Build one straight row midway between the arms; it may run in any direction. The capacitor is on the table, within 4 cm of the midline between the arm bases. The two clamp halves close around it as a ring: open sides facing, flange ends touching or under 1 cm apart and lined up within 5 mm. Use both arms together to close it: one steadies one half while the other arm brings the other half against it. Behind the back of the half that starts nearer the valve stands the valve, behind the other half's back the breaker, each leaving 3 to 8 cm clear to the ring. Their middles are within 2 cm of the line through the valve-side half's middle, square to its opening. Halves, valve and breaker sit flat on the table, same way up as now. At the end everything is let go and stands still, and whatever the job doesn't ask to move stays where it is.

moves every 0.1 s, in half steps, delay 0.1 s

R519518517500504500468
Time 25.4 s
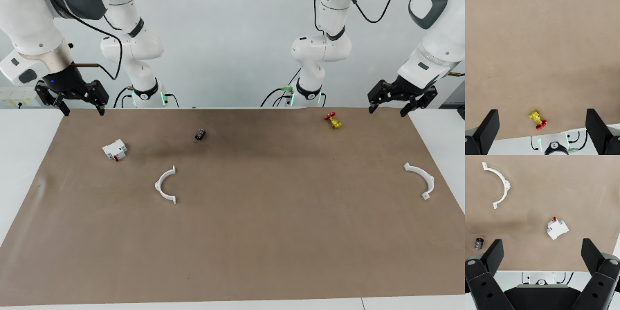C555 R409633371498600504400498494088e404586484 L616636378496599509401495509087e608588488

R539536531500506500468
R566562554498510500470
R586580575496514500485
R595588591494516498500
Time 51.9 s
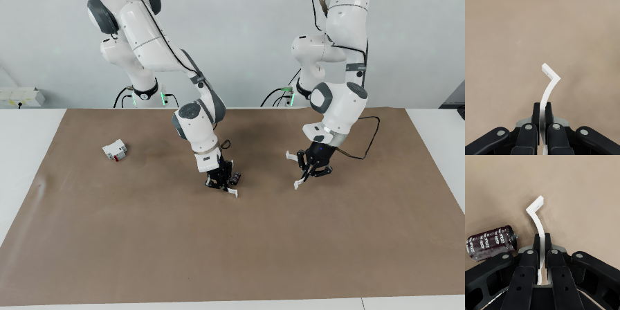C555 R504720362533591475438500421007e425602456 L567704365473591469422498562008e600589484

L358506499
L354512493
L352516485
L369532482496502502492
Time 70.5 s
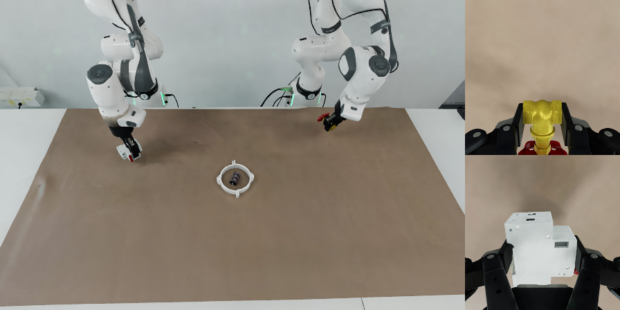C555 R421706391498600497562498422066e405584496 L605706422493599516412501453039e604586517

R646502443508502496490 L366510380506492508490
R646502441508502496490 L366510382506492508490
R644502441508502496490 L366510382506492508490
R642502439506500496490 L366510382506492508490
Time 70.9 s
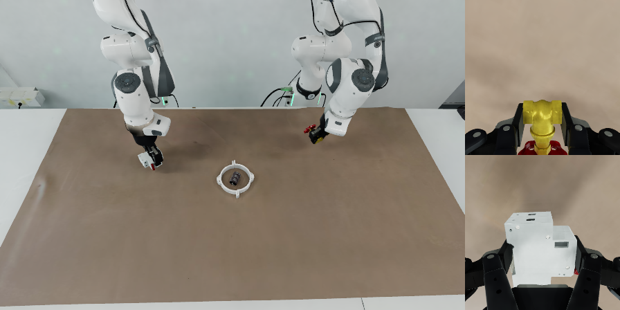C555 R441707383500600497562498421066e409586486 L590706407493598516412501452039e603586502

R638506438506500498490 L364510382506492508490
R636510438506500500490 L364510384508492508490
R618524448506500500490 L364512386508492508490
R602536453506500500490 L366514388510492508490
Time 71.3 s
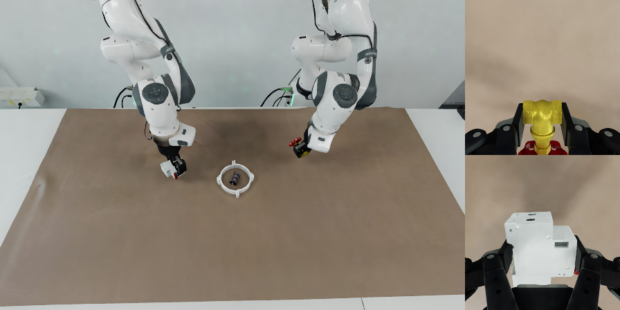C555 R462708374501600497562497421066e414590473 L572707390492599515412500452039e601589485

R565548468506500502490 L383528402510494506490
R539550479506500502490 L399542415510494504490
R516542489 L428556442508494502490
R506532494 L453562462508494500490
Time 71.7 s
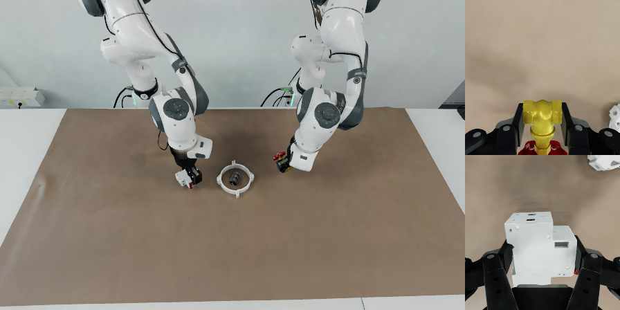C555 R471717371500600500562500421066e418595464 L557711376489598516413498451039e597595470

R502520496 L475554481506494500490
R502514498 L486546490504496500490
R500508498 L492532494
R500506500 L492524498
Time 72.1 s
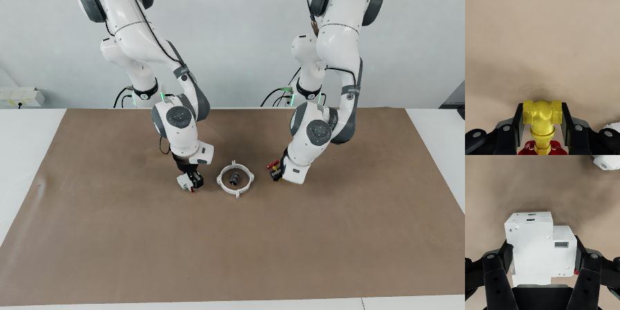C555 R471720370500600500562500421066e419597461 L555719374488598519413499451039e596599463

L492520498
L492518498
L494514500
L494512500
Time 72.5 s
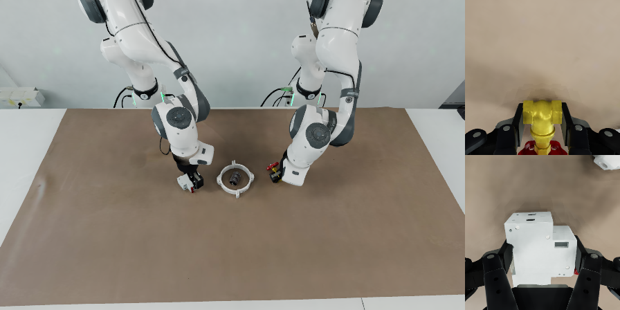C555 R471721370500600500562500421066e419597461 L555720374488598518413499451039e596600462

L494510500
L494508500
L494508500
L494508500
L494506500
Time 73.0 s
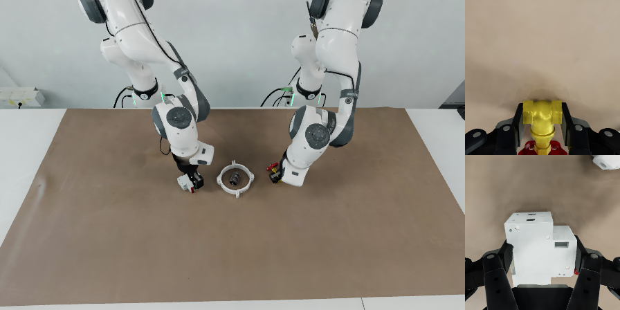C555 R471721370500600500562500421066e419597461 L554721374488598519413499451039e596600462

L496504500
L498504500
L498504500
L500504500
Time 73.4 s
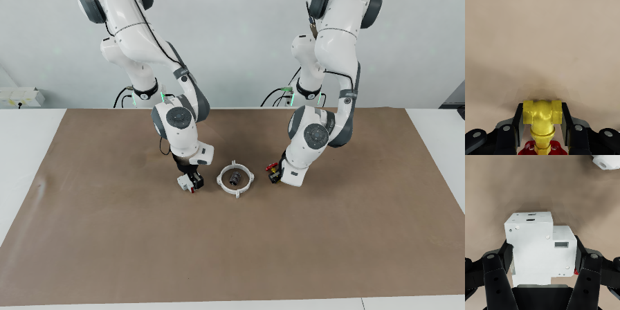C555 R471721370500600500562500421066e419597460 L554721374489598518413499450039e595600462

L500504500
R498500502500500500522 L500504500500498500524
R498500502500500500522 L500504500500498500524
R498500502500500500522 L500504500500500500524
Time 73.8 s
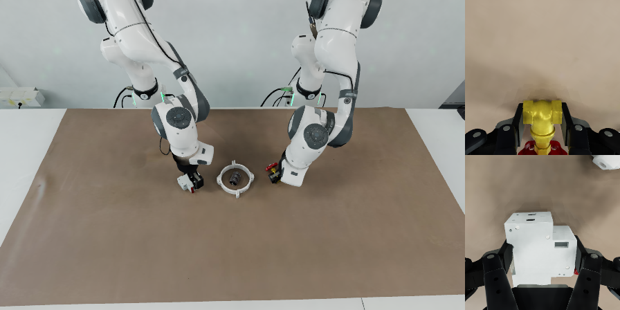C555 R471721370500600500562500421072e418597460 L554721374489598518414500450046e595600462

R500500502500500500515 L500504500500500500517
L500500500500500500505
R500496500 L500496500
R500496500 L500494500
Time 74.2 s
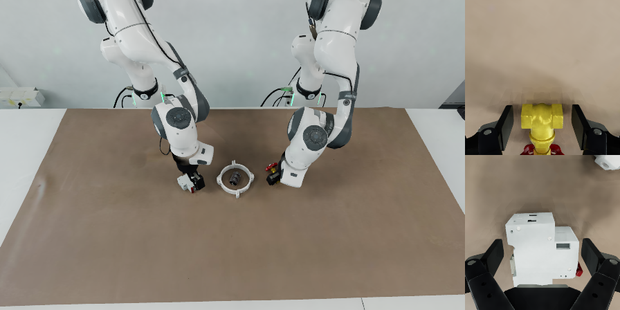C555 R471721370500600500562500421087e418597460 L554722374489598519414500449063e595601461

R500496500 L500494500
R500496500 L502496502
R500496500 L502496502
L502496504
L502496504
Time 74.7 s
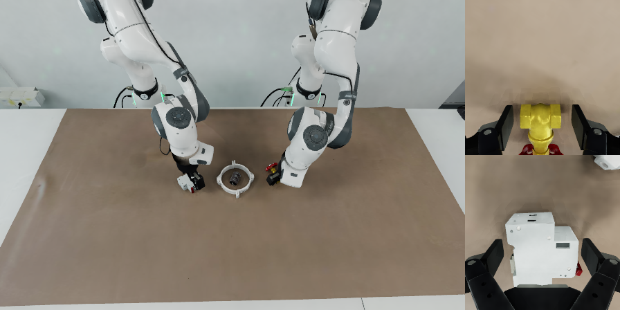C555 R471721370501600500562500421087e418597461 L554722373489598518414499449063e595601461

R500468500 L504466498
R500438502 L508436492
R488398502 L522394489
R478366503 L536364487
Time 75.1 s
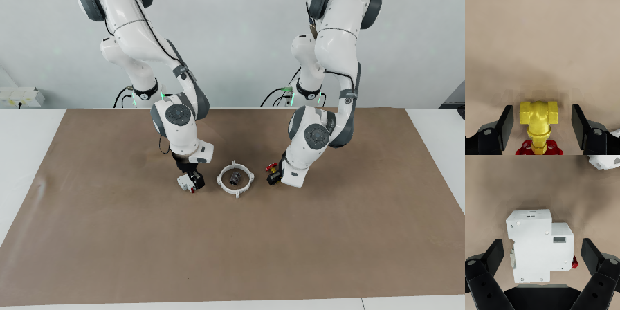C555 R471715370500600498562499421087e417595464 L554716372489598518414499449063e596600463

R452358500 L564356492494500496500
R434362500 L584362499488500492500
R412384499506498496500 L610384510480502487500
R396404497506496496500 L627402518477504483500
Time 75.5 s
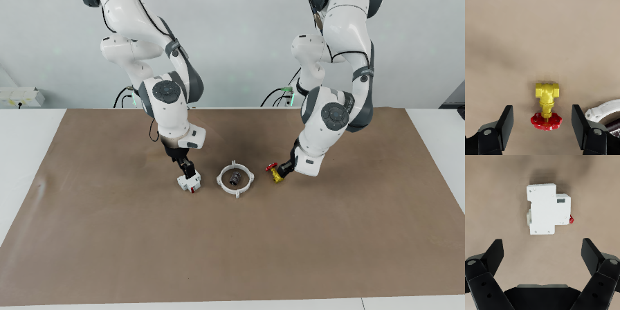C555 R461694368498600497561499420087e413590473 L563695368491599512415499447063e598595471

R402426497506496496500 L623426530477506483500
R414442497508496494500 L613444534478506485500
R452466502508496494500 L575470530484506489500
R482484505506496494500 L545492525492506492500
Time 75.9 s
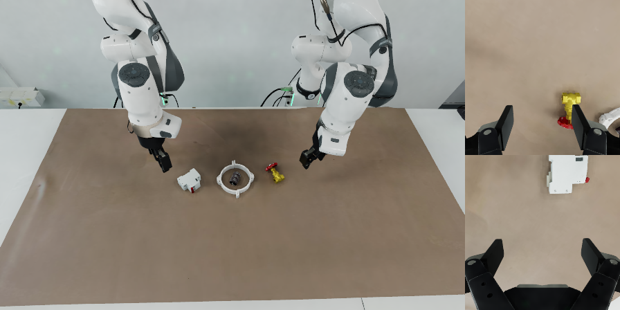C555 R445684367497600497560500420087e410587479 L579683369497600502415499447063e601590482

R504496506506496494500 L521506519496506494500
R512500508506496494500 L514514512498506496500
R512500508506496494500 L512514508498506496500
R512500508506496494500 L510512506498506496500
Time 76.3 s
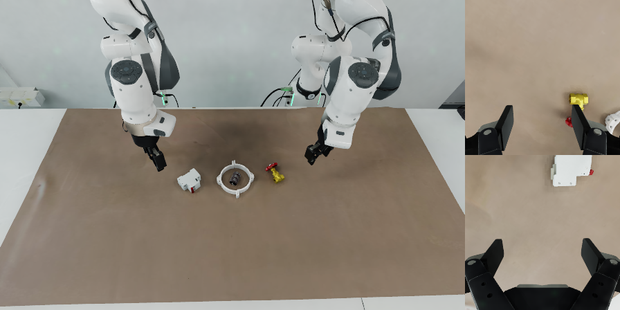C555 R445683367498600498560500420087e409587480 L581683371499600501415500448063e602589485

R510500504506496494500 L508508506498506498500
R506498500504496496500 L506502506
R502498496 L506498506
R502498494 L504494504
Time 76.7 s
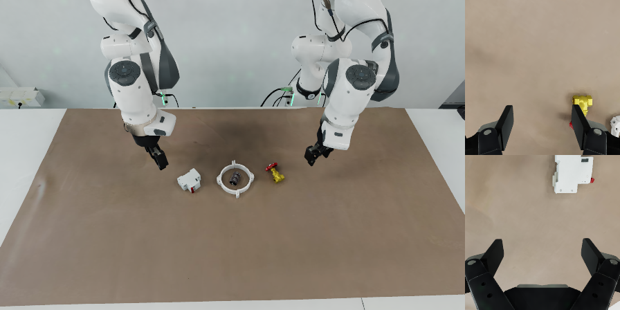C555 R446683368500600500562500421087e409587480 L581685371500600500414500449063e602588485

R502500496 L502494502
R502502496
R502504496
R500504496
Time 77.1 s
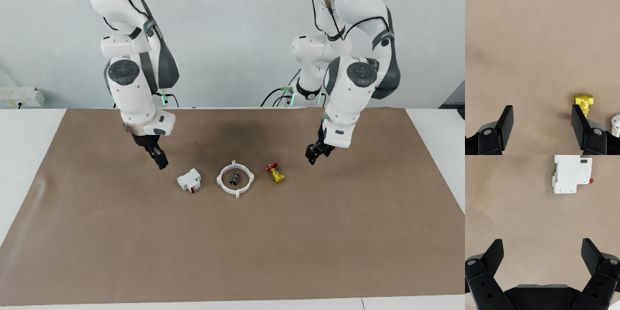C555 R446683368500600500562500422087e409587480 L582684372500600500414500450063e602588486

R500504496
hold
hold
hold
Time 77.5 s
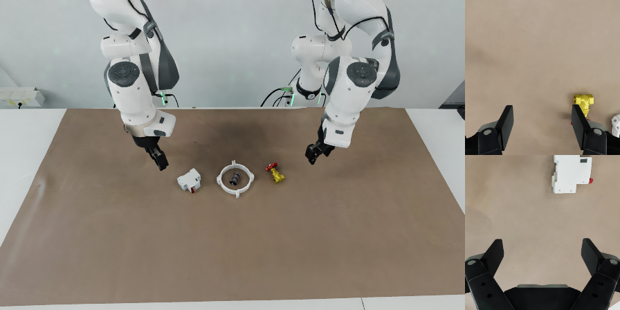C555 R446683368500600500562500422087e410587479 L582684372500600500414500450063e602588487

hold
hold
hold
hold
